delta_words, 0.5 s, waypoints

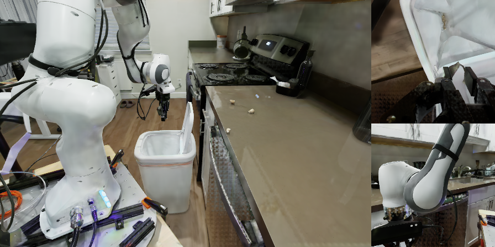R -123 474 914, -2 100 -3, 26 3 96, 24. Camera 350, 0 49 87, 100 0 0

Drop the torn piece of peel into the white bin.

R left 22 down 110 away 45 tipaway 2 ccw 12 tipright 1 close 24
